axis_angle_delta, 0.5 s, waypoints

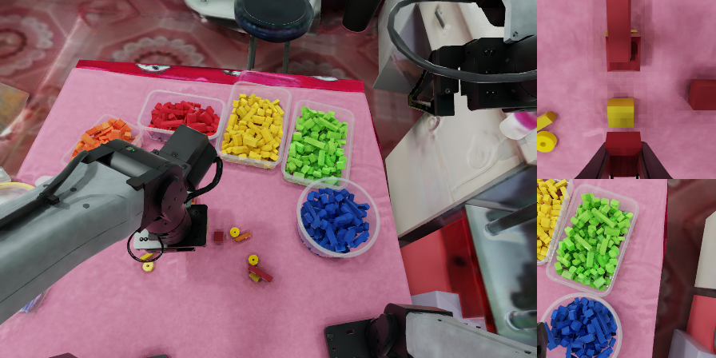R 280 -277 313, 48 -1 -88, -1 -100 0, 98. L 205 99 59, 0 0 -100, -8 -100 0, 17. Camera 66 12 560, 43 -15 -89, -14 -99 9

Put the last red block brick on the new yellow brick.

right rotation: -0.18 -0.97 0.15 0.1
left position: 0.0 0.1 -0.7; rotation: 0.19 0.08 -0.98 0.3; gripper: 1.1
